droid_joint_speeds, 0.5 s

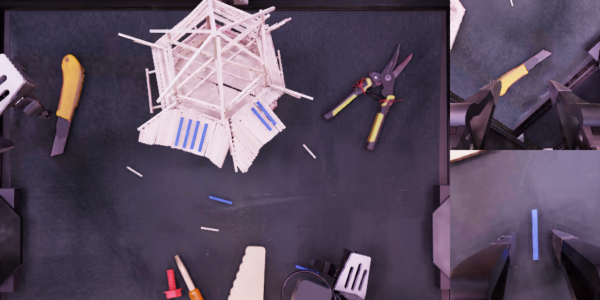R joints 24 2 52 -48 23 84, -68 -153 14, 13 41 -90, 95 -31 0, 29. L joints 46 -16 25 0 81 -85, 188 273 196, -1 -2 -100, -64 77 -1, 56. Camera 146 -8 698, 2 1 -100, -1 -100 -1

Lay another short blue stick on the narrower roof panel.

[0.01, 0.00, 0.00, -0.02, 0.00, 0.04, 0.99, 0.00, 0.00, 0.00, 0.00, 0.00, 0.00, 0.00]
